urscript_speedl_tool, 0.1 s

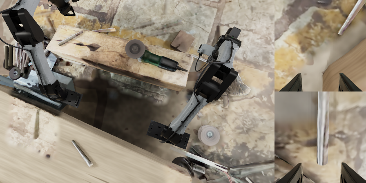R 340 944 293, 7 100 3, 43 -5 90, 45. L -481 845 583, 15 98 9, 55 -1 -84, 44. Camera 872, -10 99 12, 99 10 0

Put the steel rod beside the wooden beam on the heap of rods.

speedl(in_tool([0.000, 0.000, 0.000, 0.00, 0.00, 0.00]), a=5) # right
rq_move(140) # right
speedl(in_tool([0.093, 0.068, 0.091, -0.10, 0.01, 0.47]), a=5) # left
rq_move(140) # left
